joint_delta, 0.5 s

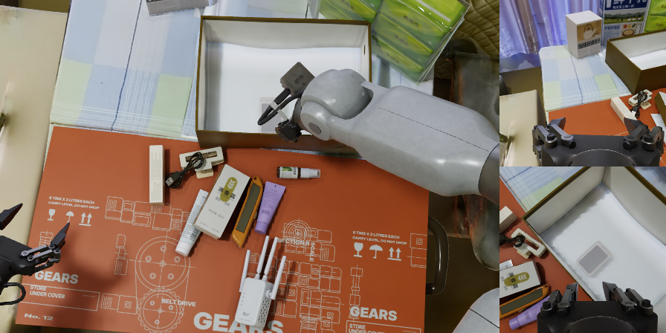R joints 43 60 -101 94 108 -41 8, 526 -66 158, 21 19 -96, 79 -60 5, 40. L joints 117 -68 -72 -136 -24 34 31, 293 332 222, 77 -22 -60, -27 -96 0, 89. Camera 120 -37 1329, 26 3 -97, 11 -99 0

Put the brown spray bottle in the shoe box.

R547497344543166675255498
